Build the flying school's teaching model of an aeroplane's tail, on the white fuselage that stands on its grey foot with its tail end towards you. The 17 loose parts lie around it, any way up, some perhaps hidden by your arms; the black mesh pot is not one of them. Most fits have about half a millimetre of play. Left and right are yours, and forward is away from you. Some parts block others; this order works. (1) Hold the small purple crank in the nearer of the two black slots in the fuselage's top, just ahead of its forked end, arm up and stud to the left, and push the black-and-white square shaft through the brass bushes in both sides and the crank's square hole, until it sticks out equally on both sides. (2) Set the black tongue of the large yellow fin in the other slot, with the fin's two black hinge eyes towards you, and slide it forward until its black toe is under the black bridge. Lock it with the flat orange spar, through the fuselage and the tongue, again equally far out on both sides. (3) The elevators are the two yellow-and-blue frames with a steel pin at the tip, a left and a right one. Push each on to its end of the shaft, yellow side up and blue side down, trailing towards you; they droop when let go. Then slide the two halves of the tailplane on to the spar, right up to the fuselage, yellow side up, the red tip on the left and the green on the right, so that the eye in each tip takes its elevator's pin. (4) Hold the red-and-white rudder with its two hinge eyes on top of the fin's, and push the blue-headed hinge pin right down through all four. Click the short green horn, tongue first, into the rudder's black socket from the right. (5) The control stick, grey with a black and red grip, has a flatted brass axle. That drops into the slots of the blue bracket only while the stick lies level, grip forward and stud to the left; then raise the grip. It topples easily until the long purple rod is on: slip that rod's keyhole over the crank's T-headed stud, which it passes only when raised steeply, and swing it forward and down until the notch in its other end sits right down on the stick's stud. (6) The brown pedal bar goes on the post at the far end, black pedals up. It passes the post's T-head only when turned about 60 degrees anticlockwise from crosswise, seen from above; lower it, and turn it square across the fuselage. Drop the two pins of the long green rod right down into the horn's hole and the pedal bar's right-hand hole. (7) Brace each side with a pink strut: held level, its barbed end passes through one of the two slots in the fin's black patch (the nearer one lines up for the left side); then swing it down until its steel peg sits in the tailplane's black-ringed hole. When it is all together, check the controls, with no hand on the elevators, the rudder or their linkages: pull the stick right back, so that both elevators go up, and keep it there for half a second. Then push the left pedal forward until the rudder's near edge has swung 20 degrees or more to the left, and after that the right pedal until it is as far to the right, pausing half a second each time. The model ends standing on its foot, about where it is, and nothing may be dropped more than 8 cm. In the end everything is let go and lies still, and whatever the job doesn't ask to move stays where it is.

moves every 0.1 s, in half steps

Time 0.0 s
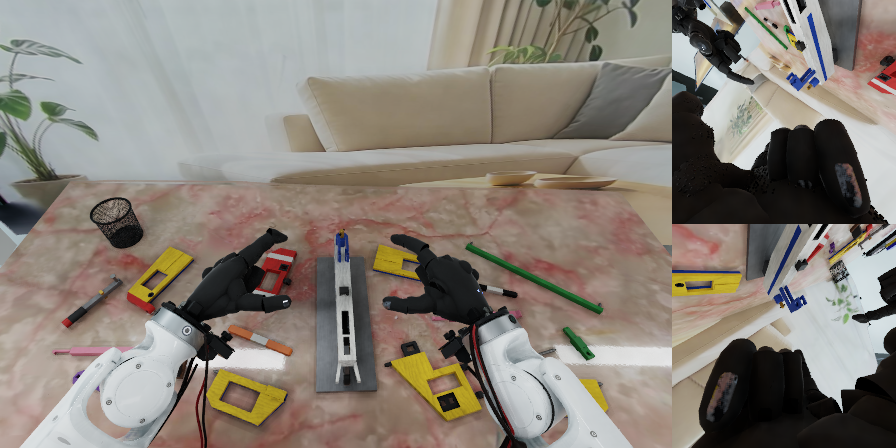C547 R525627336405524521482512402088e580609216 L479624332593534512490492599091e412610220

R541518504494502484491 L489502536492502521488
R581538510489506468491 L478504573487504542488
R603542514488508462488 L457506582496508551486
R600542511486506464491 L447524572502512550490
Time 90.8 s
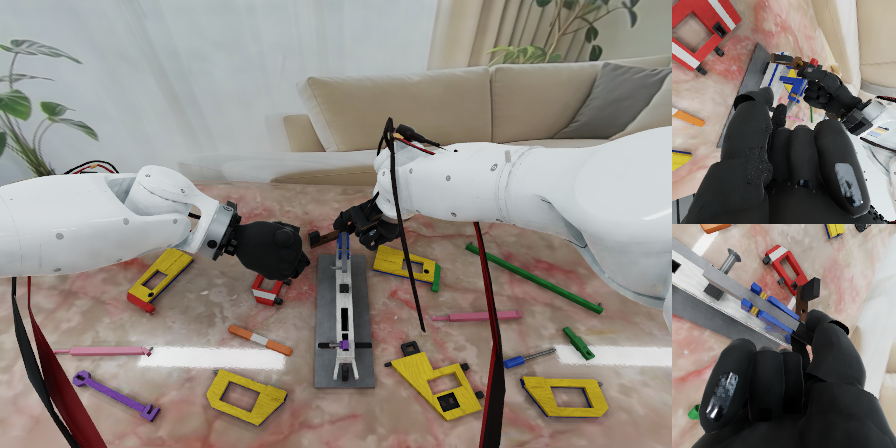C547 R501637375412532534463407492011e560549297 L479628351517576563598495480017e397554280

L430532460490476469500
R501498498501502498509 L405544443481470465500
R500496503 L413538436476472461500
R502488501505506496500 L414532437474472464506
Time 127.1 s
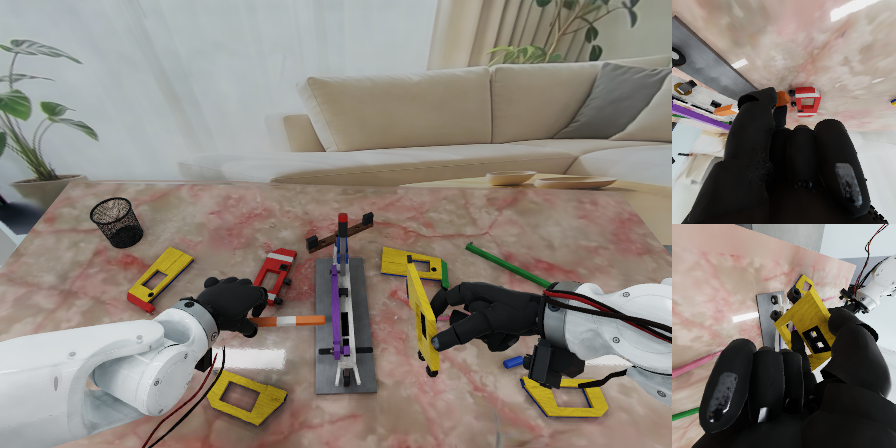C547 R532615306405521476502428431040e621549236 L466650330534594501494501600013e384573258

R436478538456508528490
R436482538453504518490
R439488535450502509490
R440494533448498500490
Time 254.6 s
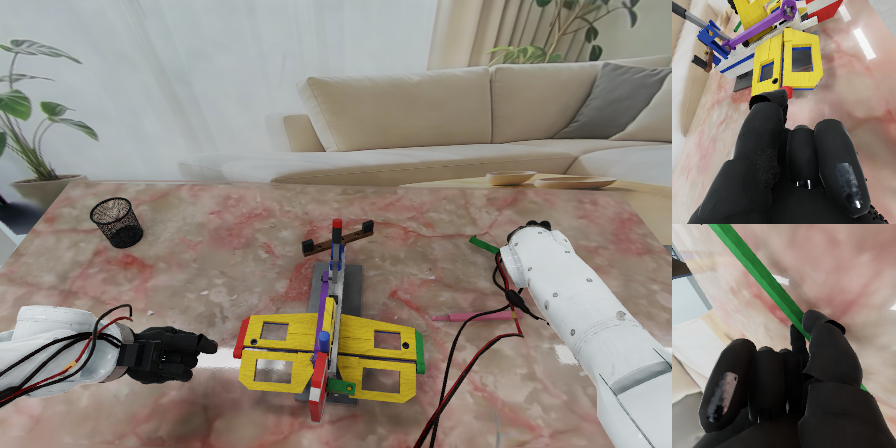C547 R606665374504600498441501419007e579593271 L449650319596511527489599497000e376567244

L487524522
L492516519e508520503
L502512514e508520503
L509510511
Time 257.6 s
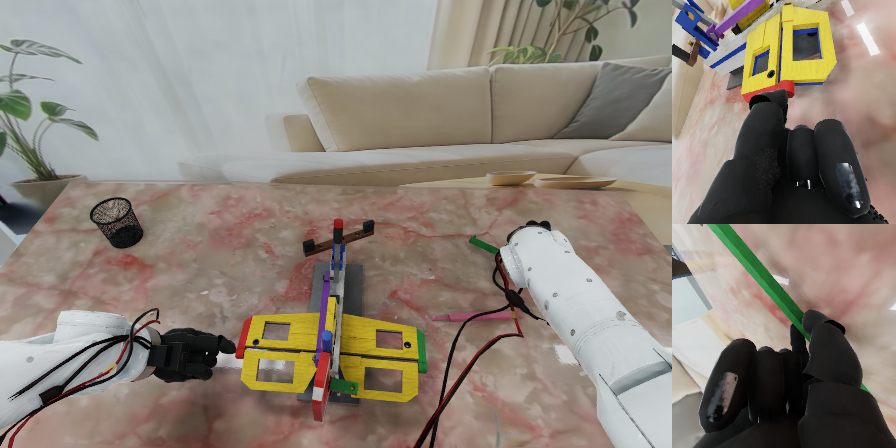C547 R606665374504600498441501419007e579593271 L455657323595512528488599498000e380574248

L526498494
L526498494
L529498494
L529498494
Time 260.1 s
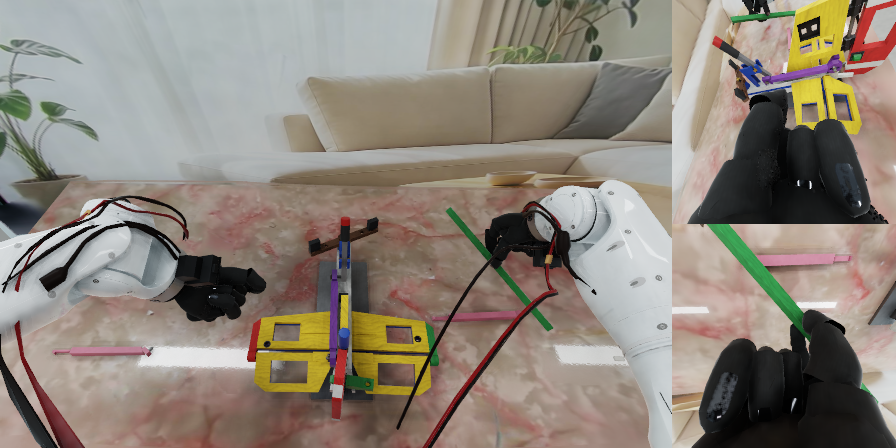C547 R574643360432571482460444427007e586595263 L472624336594514530491598484000e385571261

R411460474478514545496 L551408560
R408464474473516542496 L547406562499496502500
R406462478470516540496 L546406564498494503500
R405466479466518535496 L522440545
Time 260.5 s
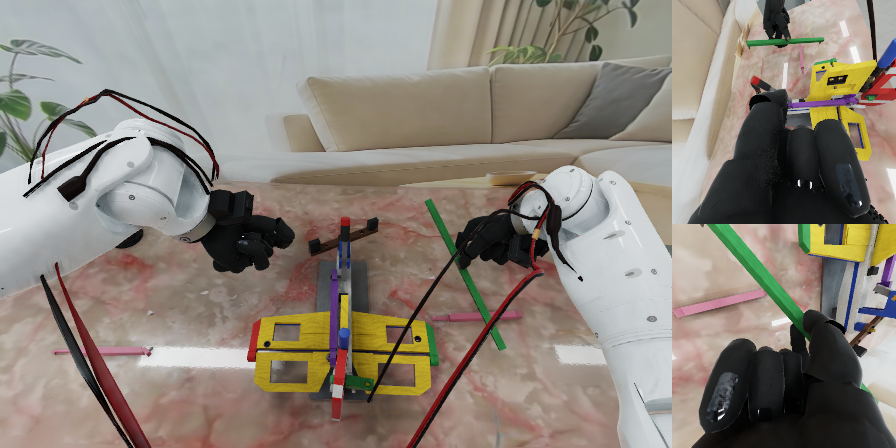C547 R554637354413543478473420447007e580597265 L483607346594515532491598481000e393569272

R405470482464522531496 L501478523
R405478482462524527496 L487502508
R407484483460524526496 L489504505
R404492486458524522496e476494520 L489504505
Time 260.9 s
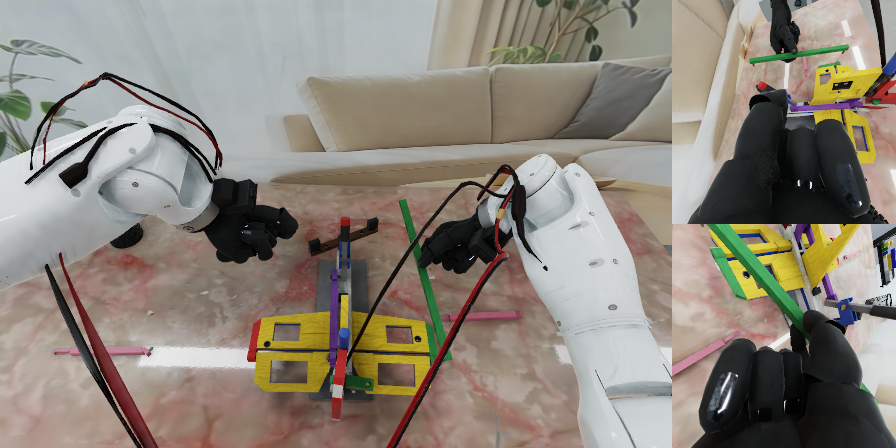C547 R534632350403519486484404477007e573598269 L484605347593515532491598482000e394568274

R405498489457526519496e477494518 L489504505
R413512492464522514496 L490502503
R417520493470518511496 L493502503
R435526496484510506496
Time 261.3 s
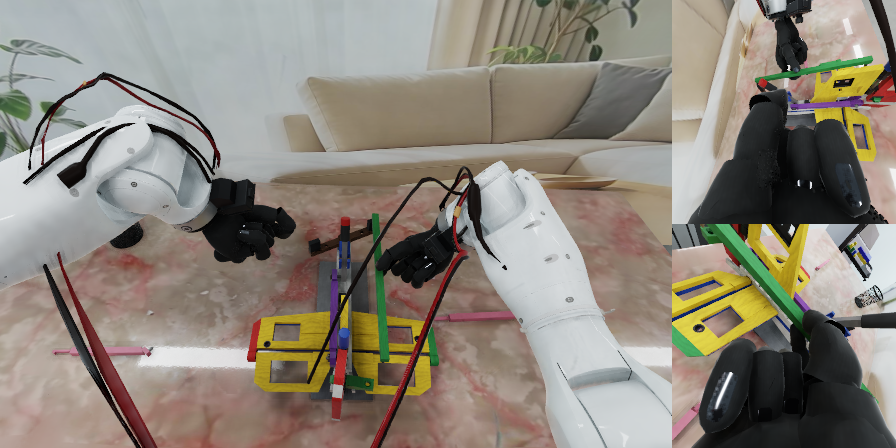C547 R517635348400507498493400502007e567598271 L483606348593515533490598482000e394568274

R453528501494502501496
R477520501
R494506501 Le496490502
R503500502 Le496490502
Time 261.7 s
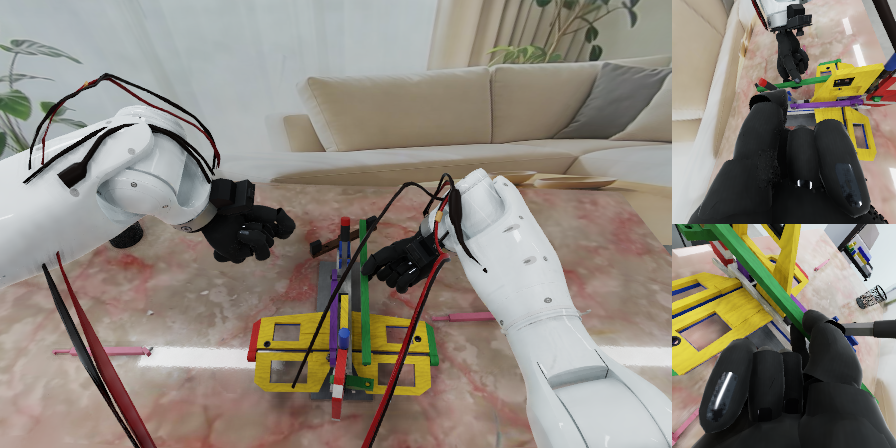C547 R512637348400507498493400504007e563598272 L482606348593516533490598482000e393568274

hold
hold
hold
hold
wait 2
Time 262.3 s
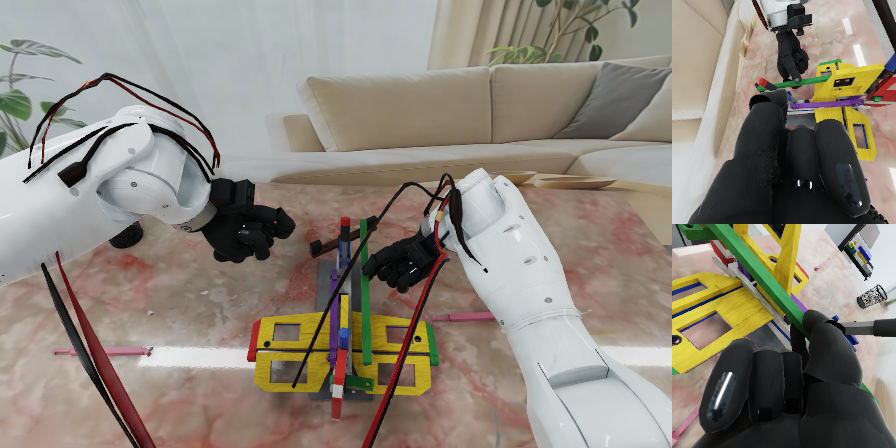C547 R512638348400507498493400504007e563598272 L482606348593516533490598482000e393567274

hold
hold
L502526490485498497500
L504554481472498495500
L502546487481500496500
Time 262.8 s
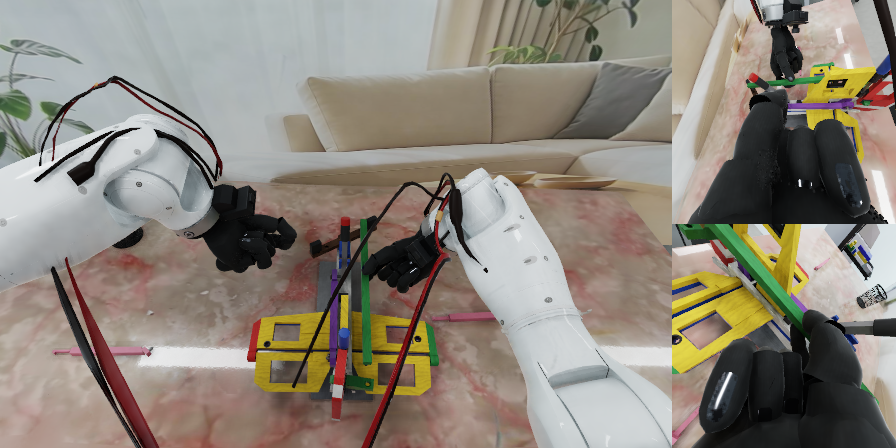C547 R512638348400507498493400503007e563598272 L483611346593517532493596471000e394568275

L502542487482498497500
L506542485481498496500
L505546482480500498500
L502528490488500499500
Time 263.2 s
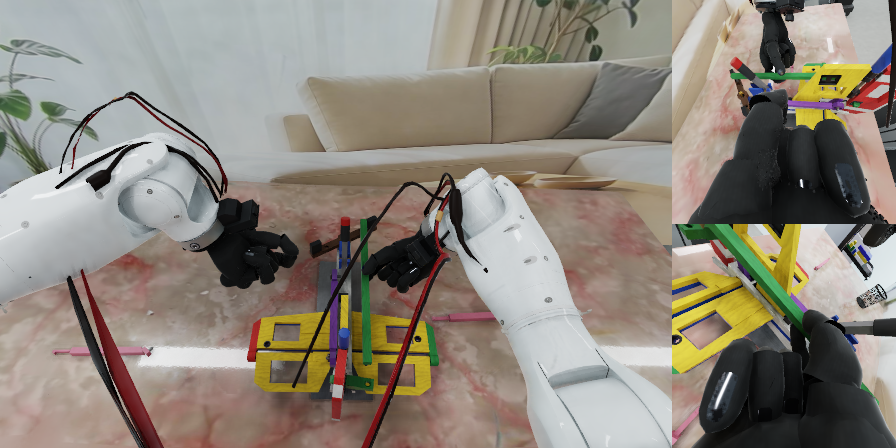C547 R512638348400507498493400503007e563598272 L483618344593518532496591460000e396570275

L503522492491500499500
L504524491490500498500
L504526488488500499500
L504520491490500500500
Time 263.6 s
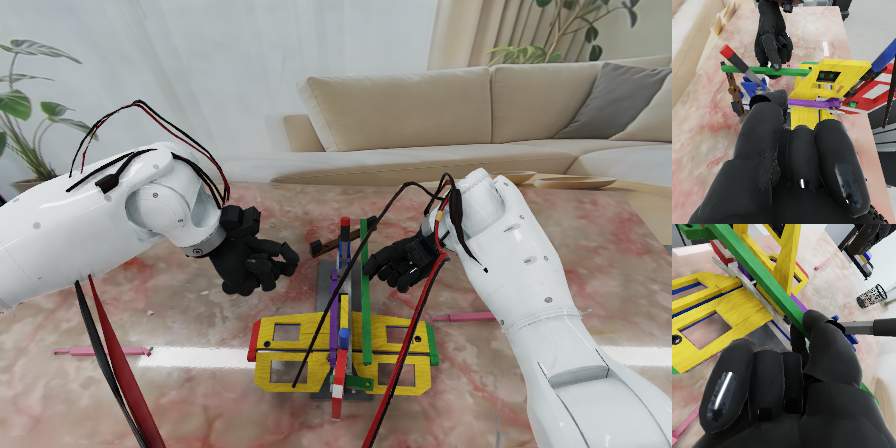C547 R512638348400507498493400503007e563598272 L483622342593519531497589454000e397571276

L503518492491500499500
L503518492494500498500
L503518492493500500500e504496505
L504516491491500499500e504494508
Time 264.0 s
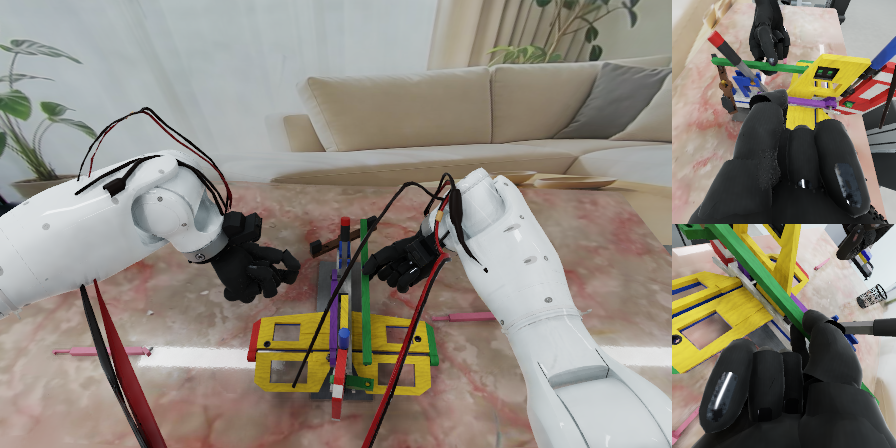C547 R512638348400507498493400503007e563598272 L484625341593520531499586449000e398572276

L502508497
hold
hold
hold
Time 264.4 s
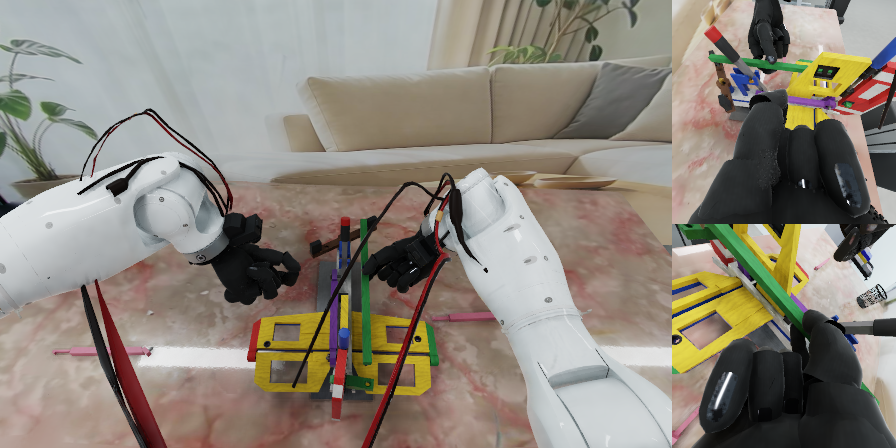C547 R512638348400507498493400503007e563598272 L484626341593520531499585448000e398571277

hold
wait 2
R500502503499498494496
R499506504500496490496
R498508503497496493496
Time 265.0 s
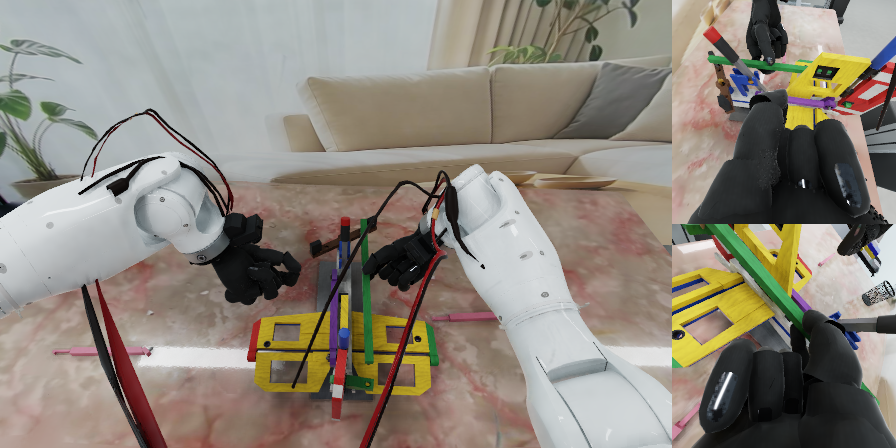C547 R513638349401512497488401504007e563597273 L484626341593520530499585448000e398571277

R497510500496498499496
R497510498494498501496
R497510498
R497506493497500500496
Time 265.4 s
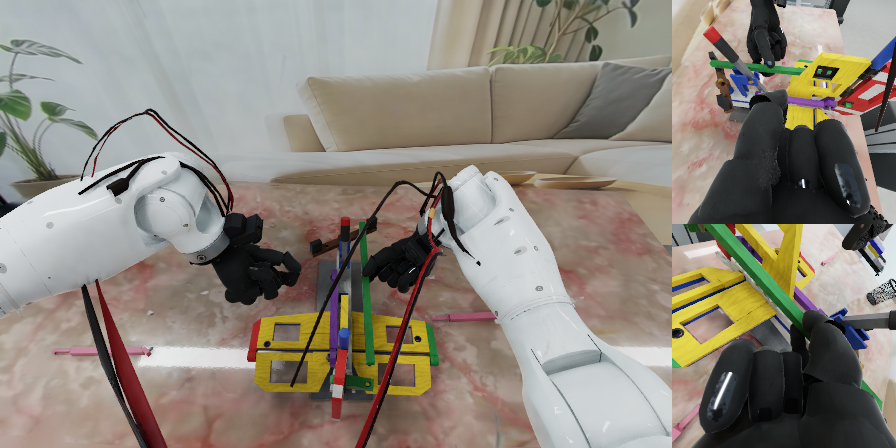C547 R512640349401512496488401506007e562596274 L484626341593520530499585448000e398571277

R499504487
R502502484
R503502482497502500496
R500500483
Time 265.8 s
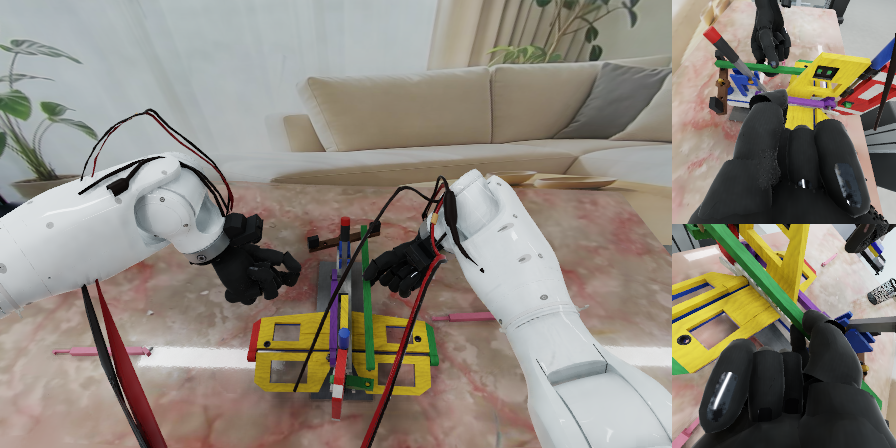C547 R513640346401512497488401508007e564597272 L484626341593520530499585448000e398571277

R500502483e519506487
R499502484e521504488
R500504486
R499502484
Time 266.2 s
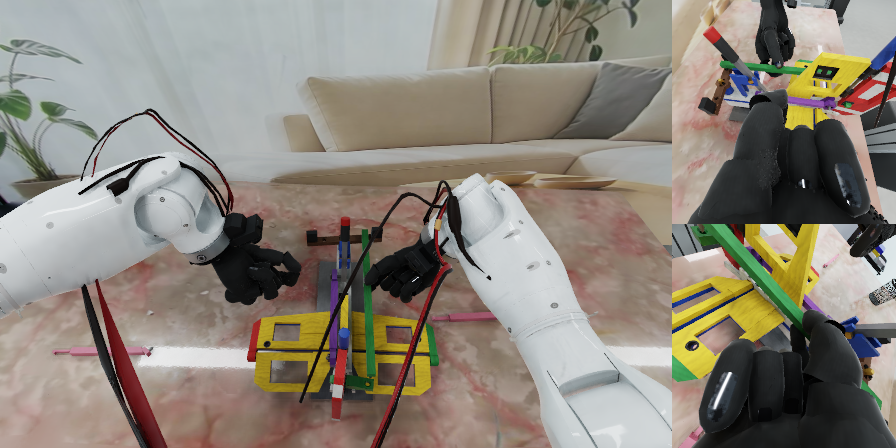C547 R513640344401512498488401508007e567598270 L484626341593520530499585448000e398571277

R497500483
R496500488
R497500493
R498500496
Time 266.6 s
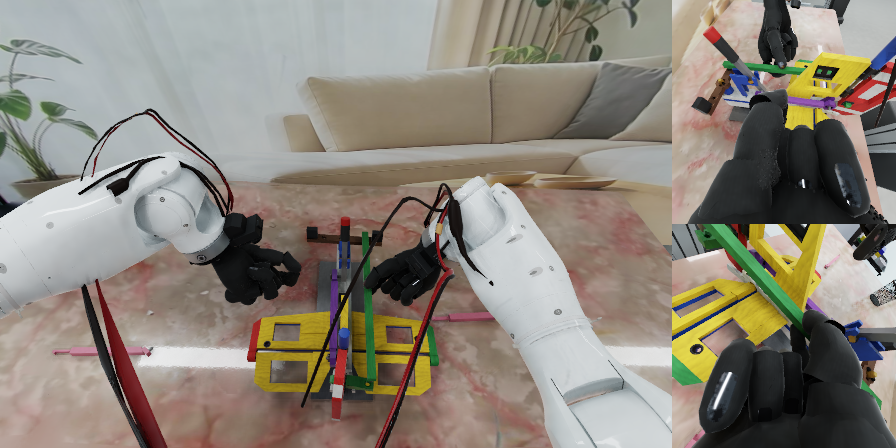C547 R513640343401512498488401508007e567599269 L484626341593520530499585448000e398571277

R497500498
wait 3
R498502499499502502496
R498504499
R498504499
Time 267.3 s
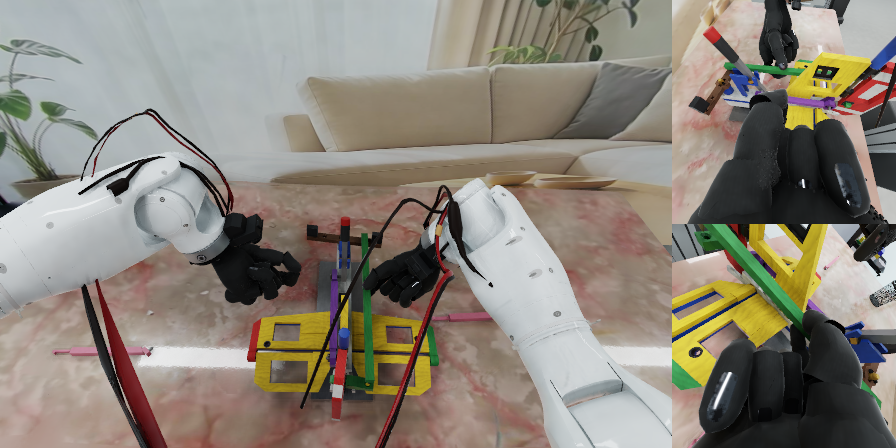C547 R513641342401511498489401508007e567600269 L484626341593520530499585448000e398571277

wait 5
R500502500
R502506501502500501496
R502510501503500502496
R500512500504500501496
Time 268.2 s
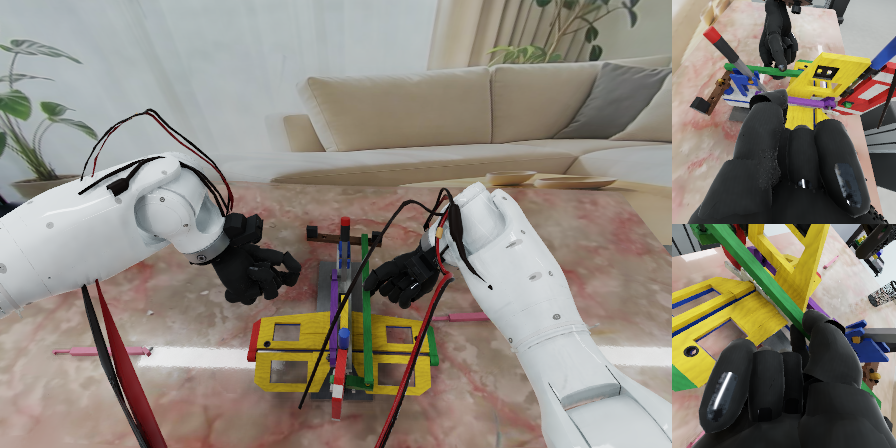C547 R513642342401510498490401507007e567600268 L484626341593520530499585448000e398571277

R501512498504500501496
R500512500506500499496
R500508500
hold
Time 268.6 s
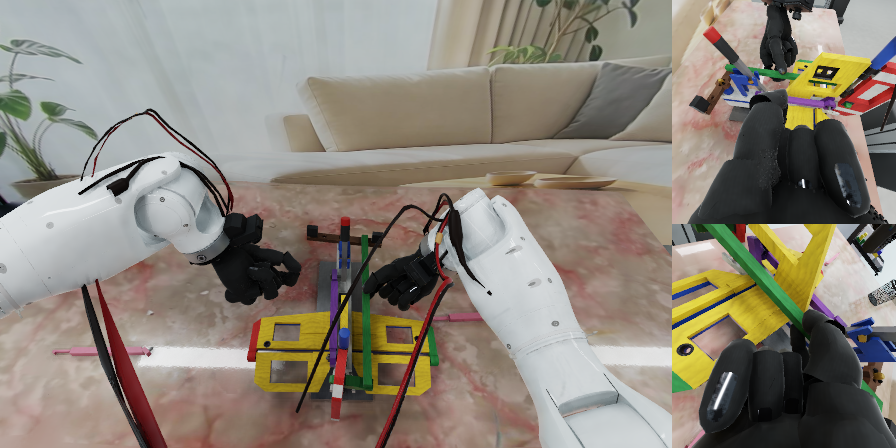C547 R513644342401510499490401504007e566601267 L484626341593520530499585448000e398571276

hold
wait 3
R501502496500500500514 L465510495522502511514
R501500496500500500507 L430518488543504523507
R502500494500500500512 L412522472542508527505
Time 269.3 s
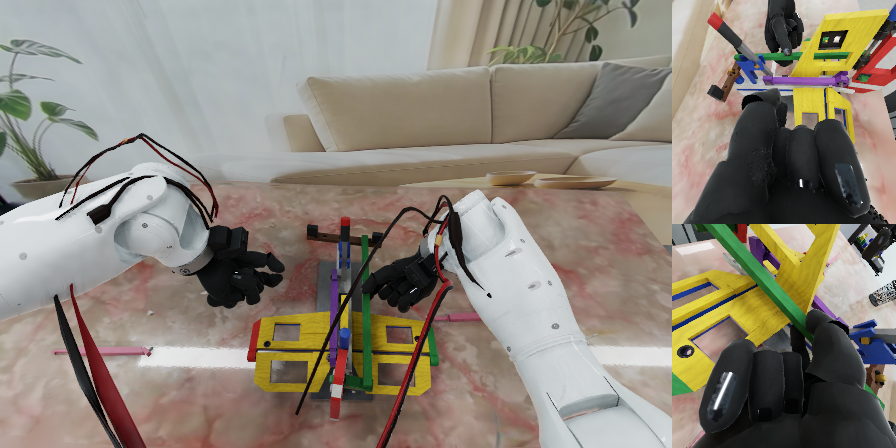C547 R512644342401510499490401504013e566602266 L474629340591524533487593466006e391570270

R501498496500500500511 L412522465541512529500
R501500496500500500517 L407524466539514532500
R501498496500500500513 L406528460535516534500
R525496496500500500506 L404528459535518534509
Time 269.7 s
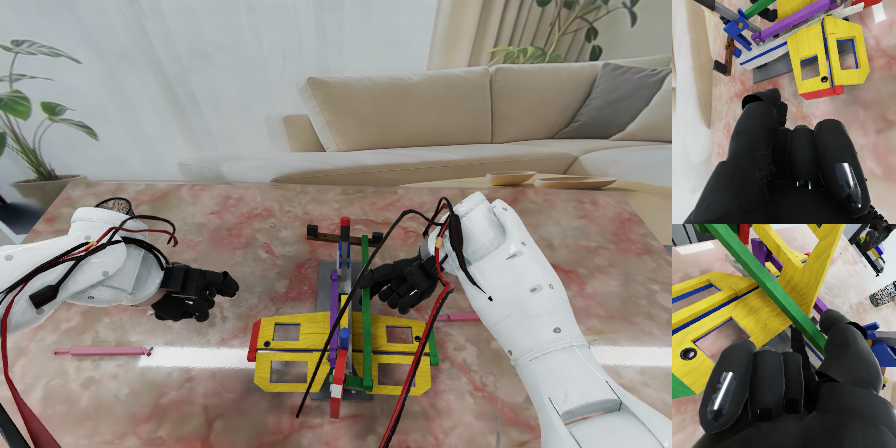C547 R513644341401511498489401504030e567602265 L455633335587537532462592498008e380566256

R548494497 L402530458532518535509
R560494501 L401530457531518536509
R558494501 L401530457531518536506
R534496500 L401532457530520538507
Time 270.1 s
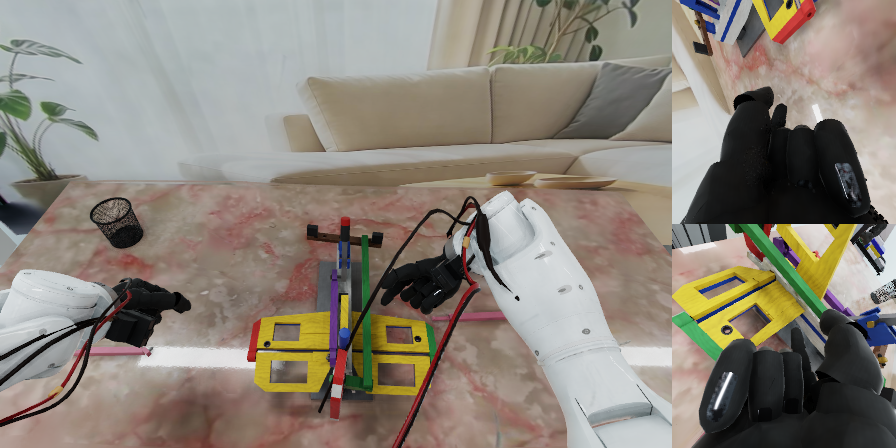C547 R523643340401511498489401504031e572601264 L434638329579552531440575528019e374559243

R513498502 L399534456527520538506
L400534454528520537508
L399536453528522537506
L396538449525522537507
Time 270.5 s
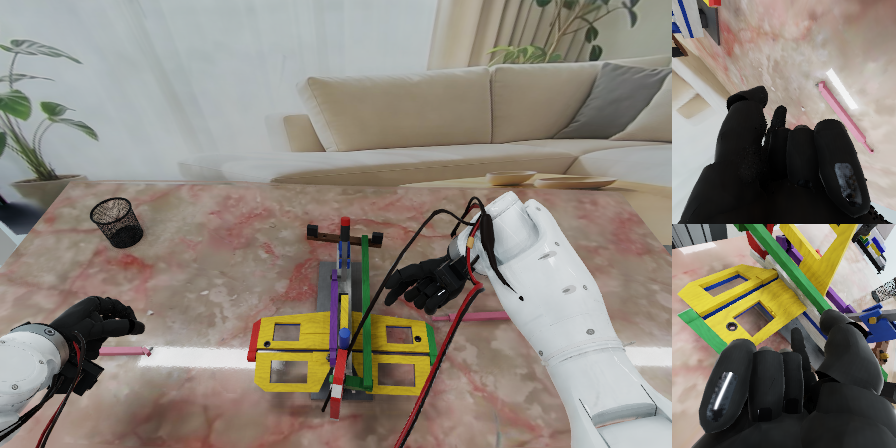C547 R524644340401511499489401504031e573601264 L414643322569565533430546555027e371553233

Re513492502 L394538450525522537505
Re513492502 L395540448526524536505
R506504499 L395542444526524536500
L396542436526526536500
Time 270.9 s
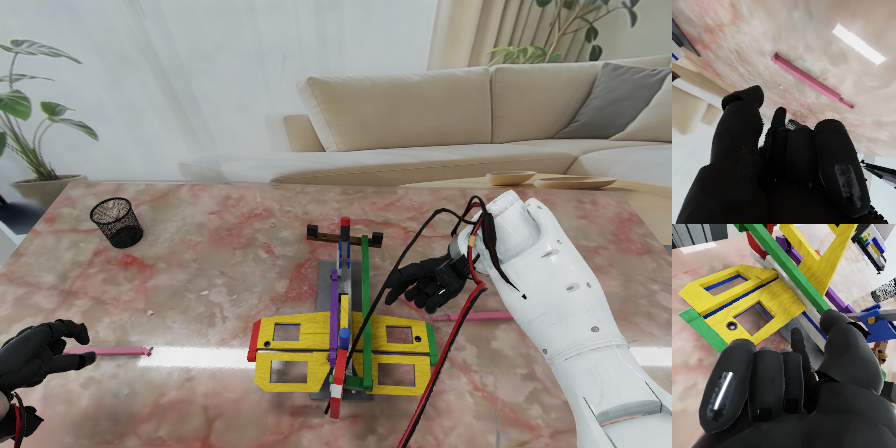C547 R524643341401511498489401504031e574600264 L395648313557573537435513575032e371551229

L400542434526528536500
L408546426524532532500
L417548420522536528500
L446536445510520517500
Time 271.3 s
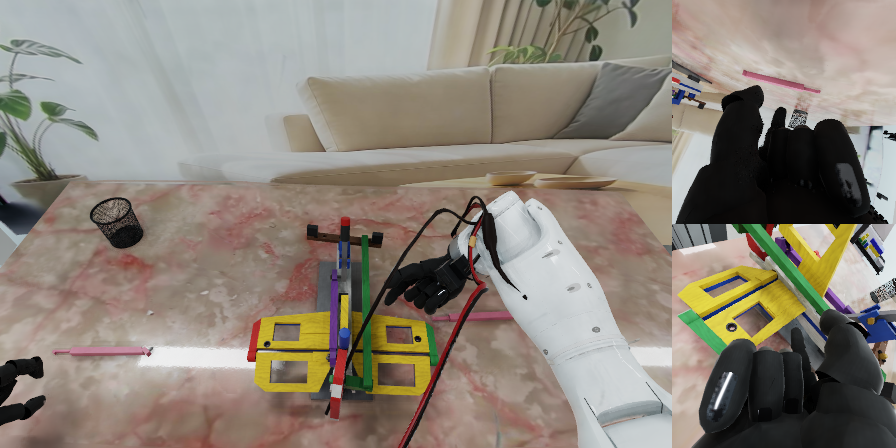C547 R524643340401510498490401504031e574600264 L379655300551577538455486588032e371556231

L476520478500504507500
hold
hold
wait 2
L497506525494512508500
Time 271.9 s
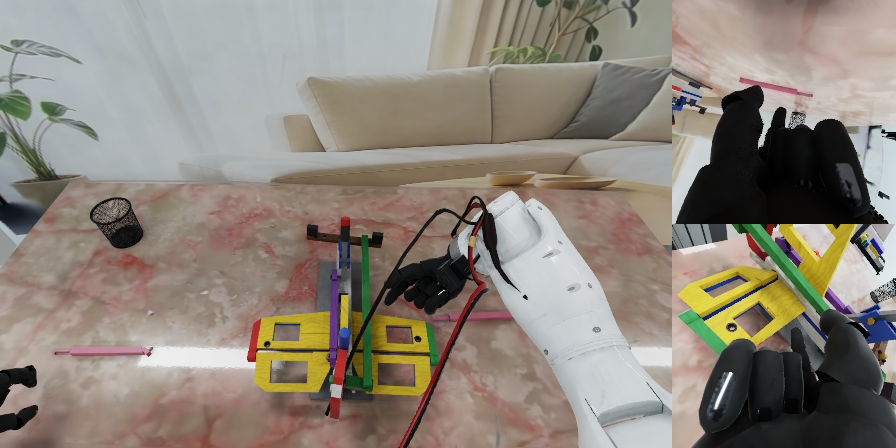C547 R524643340401510498490401504031e574600264 L378658299550579535458486590032e372558231

L498512552488524514500
L494506574490528515496
L495504577491528516500
L492506577491528516500
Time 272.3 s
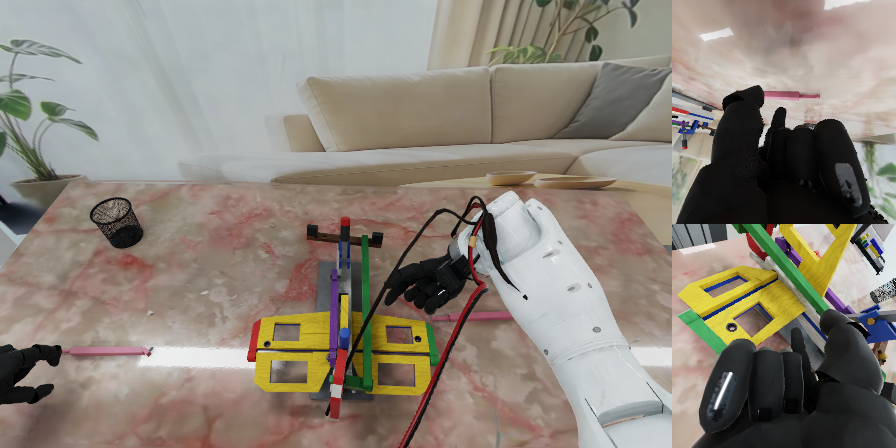C547 R524643340401510498490401504031e574600264 L378661311546587517479493597032e373560236

L492506577491528516500
L493508573491526516500
L496512568492526514500
L499520546496516509500
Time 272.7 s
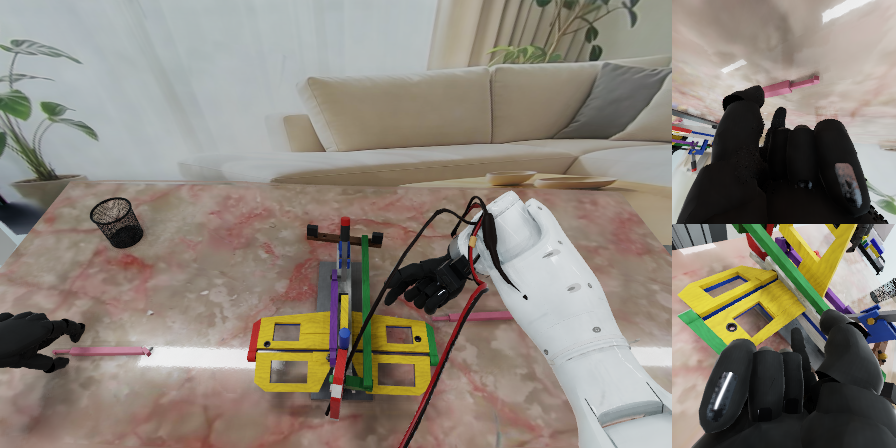C547 R524643340401510498490401504031e574600264 L377665323539592502499498600032e376567244

L500526527499506504500
L503532507
L506536499
L502524497497500500488
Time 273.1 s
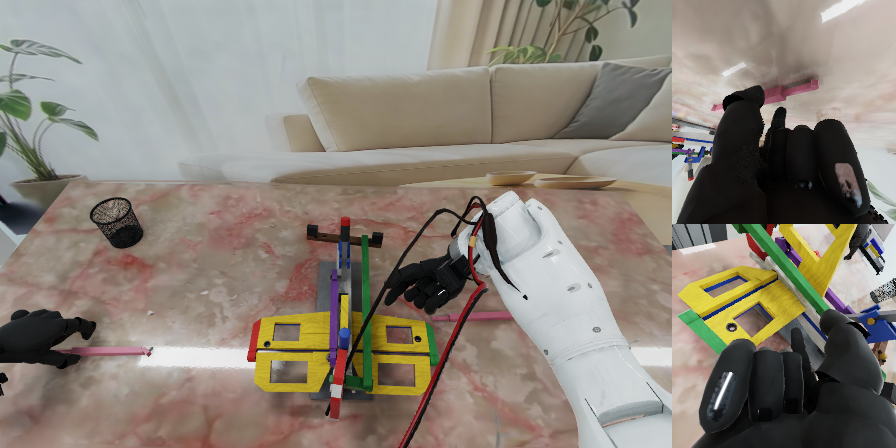C547 R524643340401510498490401504031e574600264 L378670326538592501501499600028e379572249

L500512497497500500488
L497506498500498500489
L501506498500500500493
L501506498500500500487
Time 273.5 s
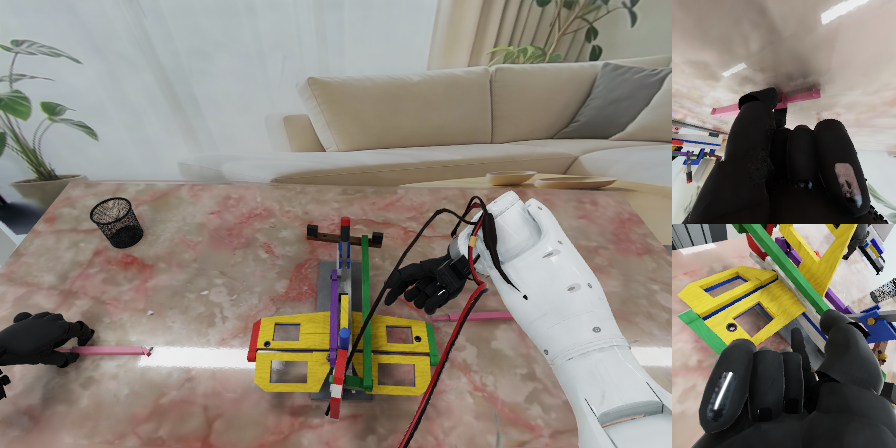C547 R524643340401510498490401504031e574600264 L378671326538593501500499600011e380573250

L500502500500500500490
L500502497500500500493
L500502497499500502493
L501502498499500502493
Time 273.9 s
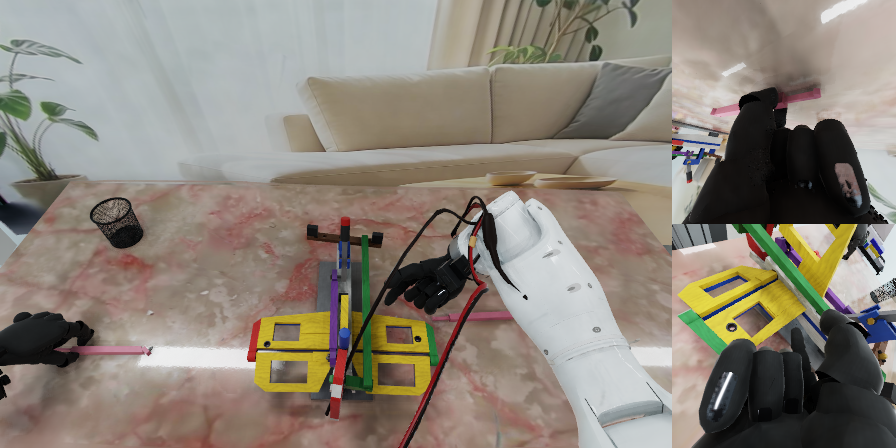C547 R524643340401510498490401504031e574600264 L378671326538593501500499600011e380573249

L501472498
L500442497
L499448504
L501476508e493492485
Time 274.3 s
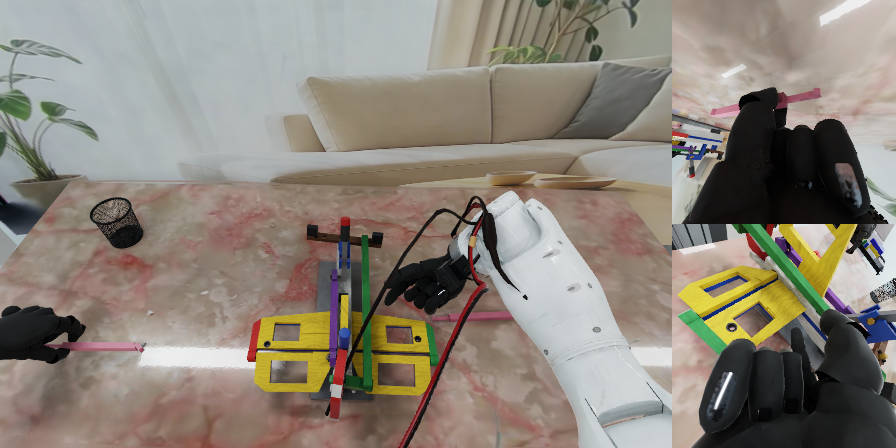C547 R524643340401510498490401504031e574600264 L378665325537593500500500600011e376567246

L504494505e499506492
L499496502
L497496500
L499496502
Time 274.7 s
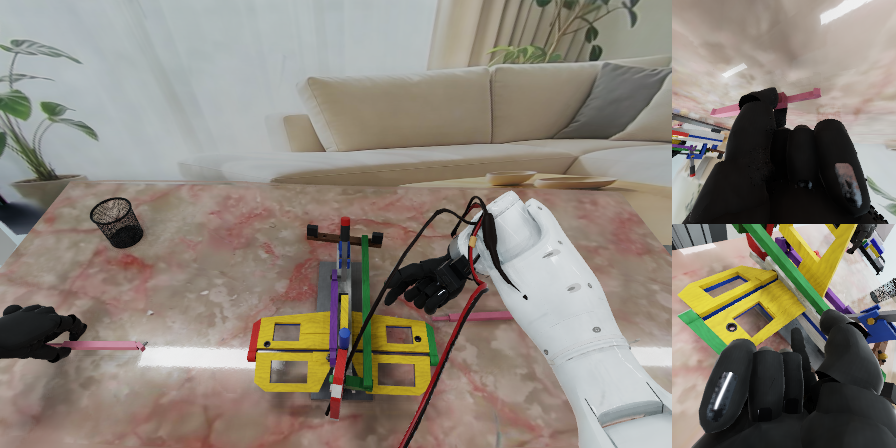C547 R524643340401510498490401504031e574600264 L378665325537593500500499600011e376567245

L500496503
L500498503
hold
hold
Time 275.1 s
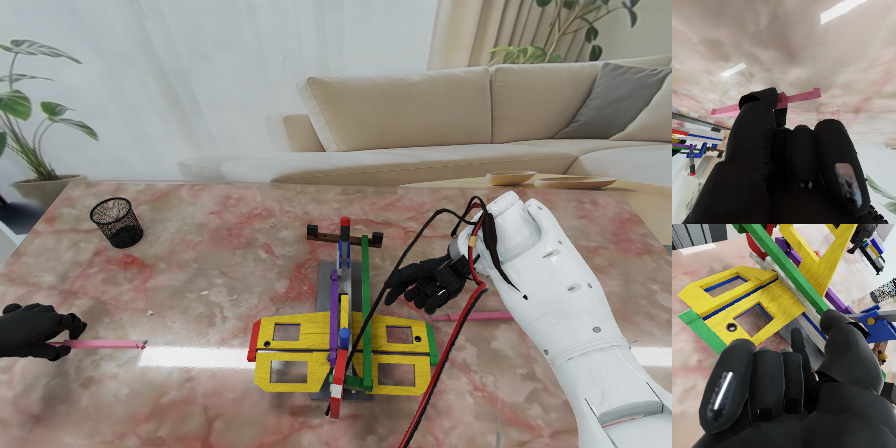C547 R524643340401510498490401504031e575600264 L378664325537593501500499600011e376566244

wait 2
R527466500517486493500 L542482503486498495493
R556434500534470483500 L584462505472494490493
R555422502544464479500 L612442515472496488493
R539426500545464478500 L614440515471498489493
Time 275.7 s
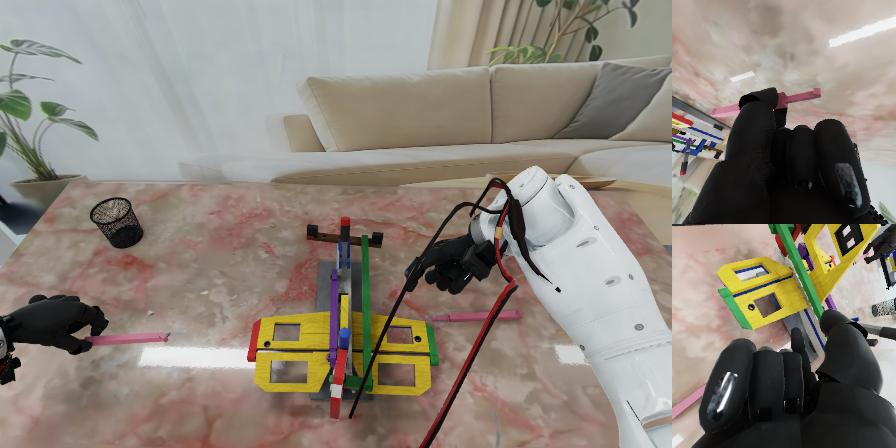C547 R533632340404524483480404478031e584596263 L393659325542589484496520598011e374561242

R523434494545466478500 L613442513471498489493
R517436493545468478500e552472485 L612442515474496489493
R510440490544468479500e550470484 L608444513472496490493
R505442489543466477500 L608444513471496489493
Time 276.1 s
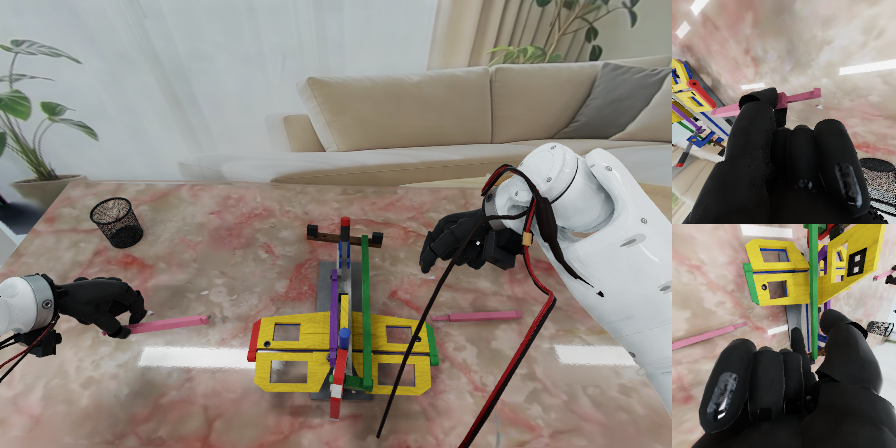C547 R537619339415545473476421444031e593592259 L414649327549580466494542590011e374558244

R495440489545468478500 L612442515471498489493
R492440490546468476500 L610444514472498490493
R488444486545468478500 L610444514472496490493
R485448487545468478500 L610446511471496489493e524526546
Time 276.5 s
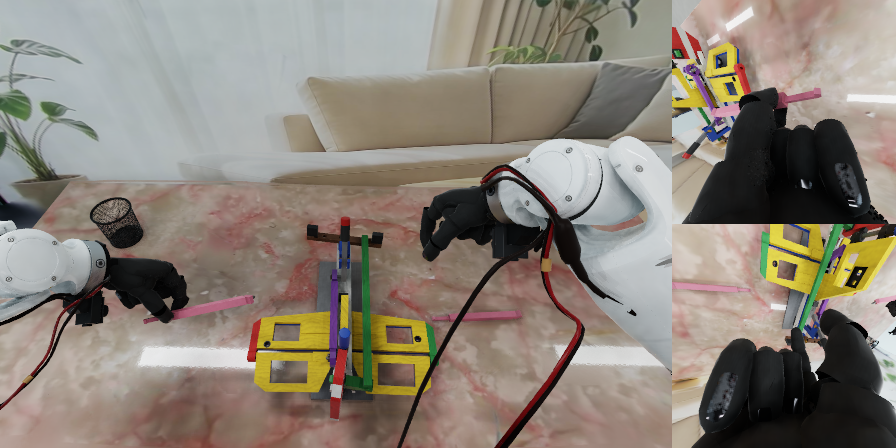C547 R535607337431567474481448417031e598588257 L435639328556567451493562578011e377560252

R480452486544468475500 L610446511471498489493e529528552
R479454485544470475500 L611450509471496489493
R473460486543468477496 L607452512471496489493
R471466489542468476500 L604448515471496489493
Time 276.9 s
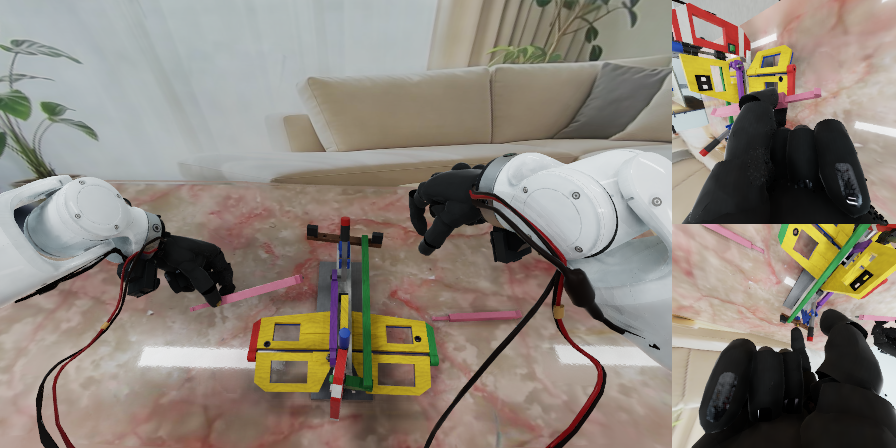C547 R531598335449585485495480402031e602585254 L457629329562550439496579561011e384564263

R464476492540466474500 L603448514470494491493
R459480493542466476500 L604448512470494491493
R452492495541466477500 L604450512470496491493
R443504497539464476500 L602450511470496491493
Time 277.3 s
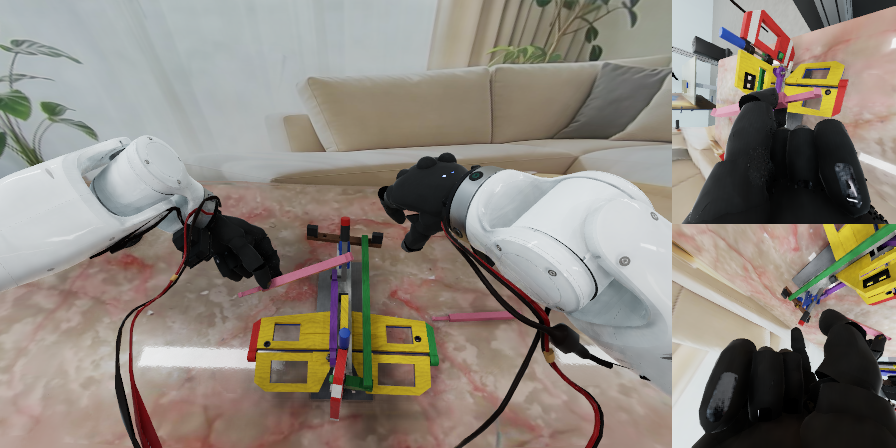C547 R522595336467594503518510402030e603585254 L478620331567530433500591541011e395566276

R426530501534462475500 L602450511470494491493e571514552
R411544506534460475500 L602450511470494491493e575512550
R443534501518478488500 L564470506483496493493
R482516497502494497500 L521490505
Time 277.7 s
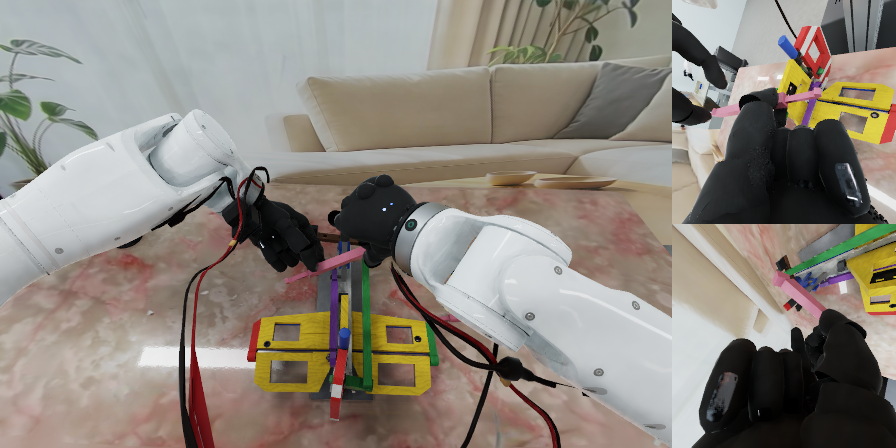C547 R509600336477596516539524411030e599587256 L494612332571516431504597525011e407568284

R502502504 L499500504
hold
hold
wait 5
R496518502497500500494
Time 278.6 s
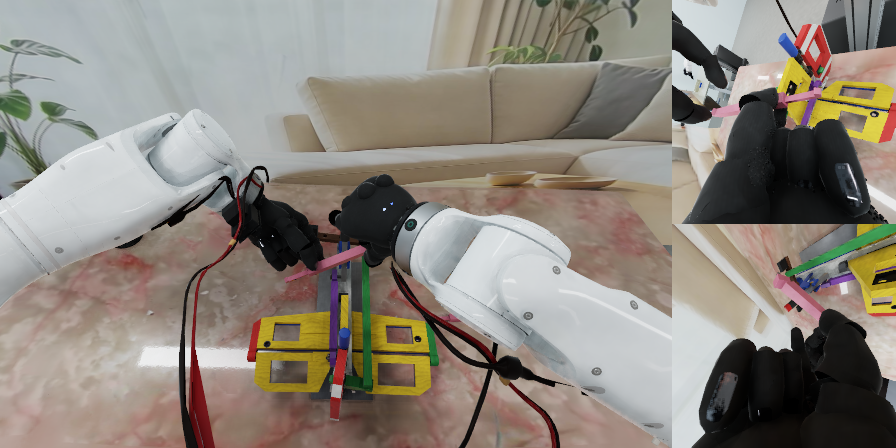C547 R510601337477596516539524411028e599588256 L494612332571516431503597525011e407568284

R493532503497500500494
R492538501497500498500
R493530500
R494522501
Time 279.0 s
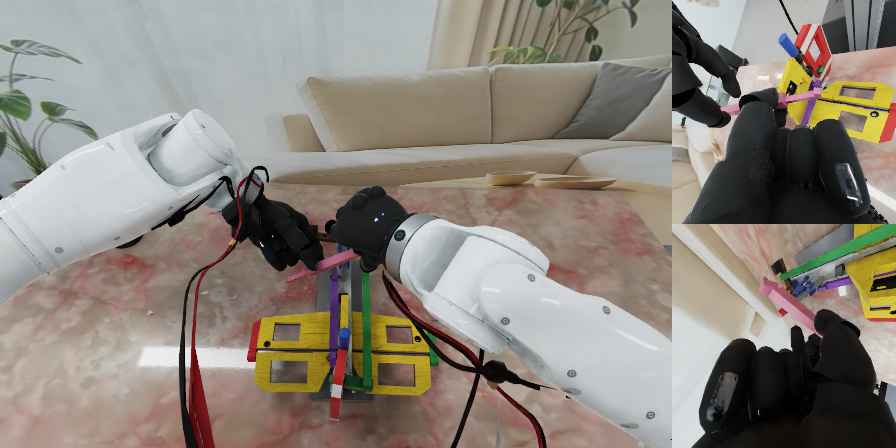C547 R508607337478596515539523411024e598589256 L494612332571516431503597525011e407568284

R497520500
R497520500
R497518500
R498514499
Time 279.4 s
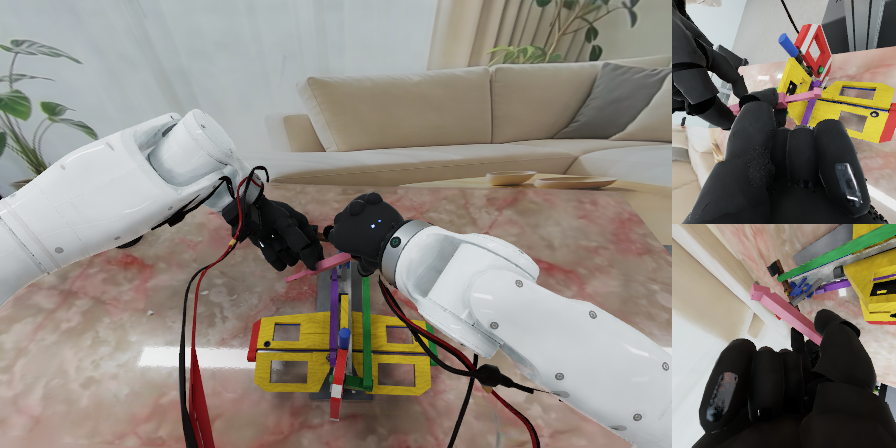C547 R508610338478597515539523411024e597590256 L494612332571516431503597525011e407568284

R497508498497500500491
R492504497499500502491
R492504497499500502491
R492504497500500500494
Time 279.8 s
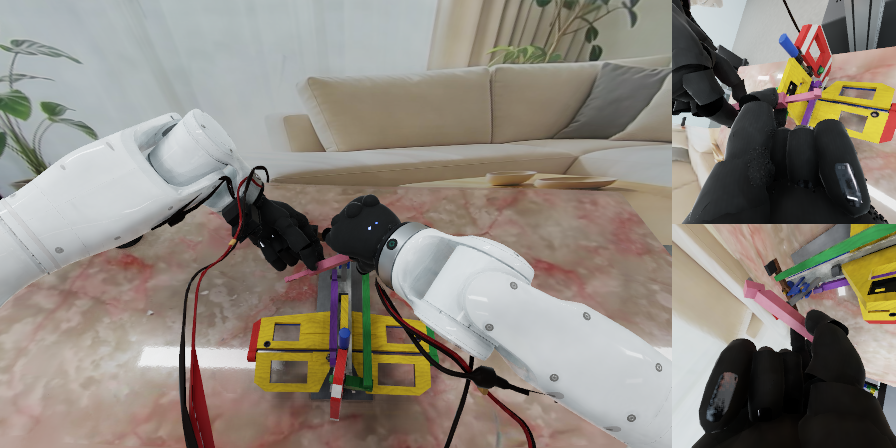C547 R507610337478596515539522411011e596591256 L494612332571516431503597525011e407568284

R495504497500500500492
R495502497497500500492
R495502497497500500492
R495502497
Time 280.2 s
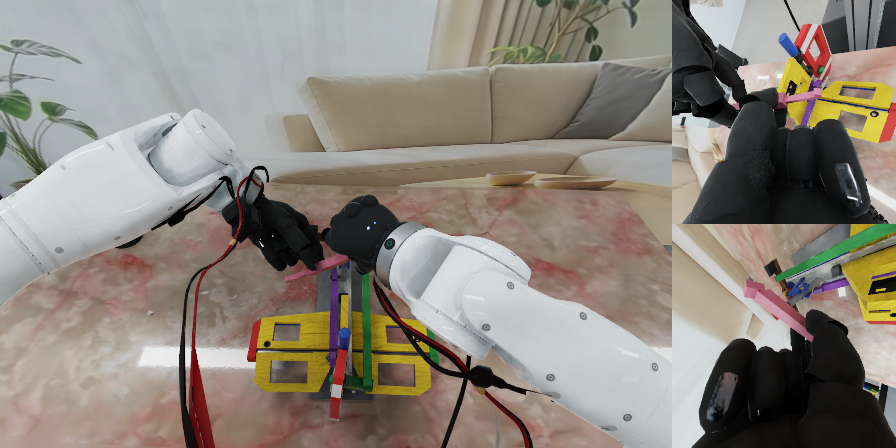C547 R506611338479597514539522411010e596591256 L494612332571516431503597526011e407568284

R498502496
R498502496
R498502496
R498502496
R498502496
R498502496
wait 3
L500498500500500500514
L498500499
L498500499500500500505
